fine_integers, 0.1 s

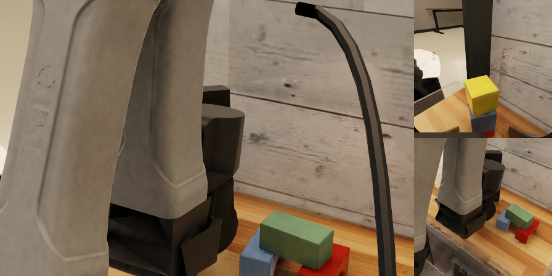R 343 110 10, 72 67 -18, 68 -73 -1, 70. Camera -205 -241 390, 80 43 -42, 48 -88 0
34293,11022,1047,-19572,-7630,-16270,6959

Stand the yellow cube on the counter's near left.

34377,11081,1346,-19421,-7774,-16346,6705
